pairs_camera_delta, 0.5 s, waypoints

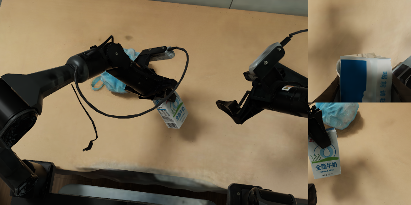R 192 -30 731, -53 -17 83, 69 -65 31, 99. L 32 -14 845, 62 41 67, 74 -3 -67, 37. Camera 949, 0 -27 -96

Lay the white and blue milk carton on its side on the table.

R: position x=-40 y=-68 z=+60 rotation rx=+4.3 ry=-14.1 rz=-13.1 | L: position x=+24 y=-112 z=-9 rotation rx=+3.7 ry=+14.4 rz=-14.4 grip=-37
